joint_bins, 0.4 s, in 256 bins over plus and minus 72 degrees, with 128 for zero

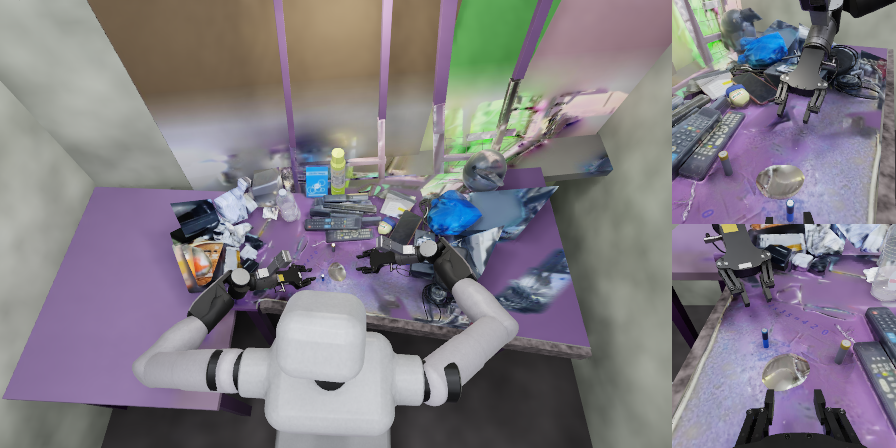R joints 50 46 -76 -69 43 -10 56, 439 -77 83, 2 87 -49, 100 -3 0, 39. L joints -6 56 37 -101 -32 6 -35, 386 100 80, 35 -80 -49, -92 -40 0, 29. Camera -127 -18 1342, 50 3 -87, 5 -100 0

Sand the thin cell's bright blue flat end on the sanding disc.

done
